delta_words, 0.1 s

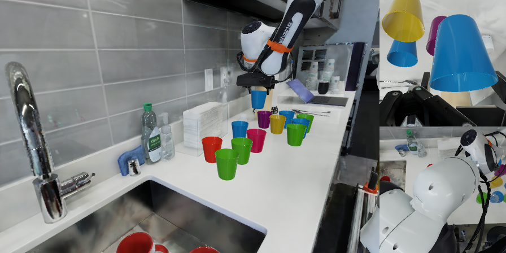R 326 174 998, 31 78 54, -87 0 50, 78. Camera 375, -1 31 95, 100 4 0

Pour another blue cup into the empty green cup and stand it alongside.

R right 25 up 12 near 40 tipnear 13 ccw 9 tipleft 4 close 41
